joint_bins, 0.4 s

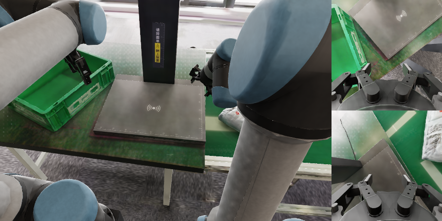R joints -176 -75 121 -162 -80 39, 563 -26 122, 42 21 -88, -45 -80 -40, 69. L joints -181 -111 118 -102 -94 35, 360 360 283, 9 -7 -99, -60 -80 0, 75. Camera -126 18 702, 67 10 -73, 16 -99 2

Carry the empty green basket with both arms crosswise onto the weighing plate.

175 152 81 157 86 156 182 180 169 114 96 113 163 193
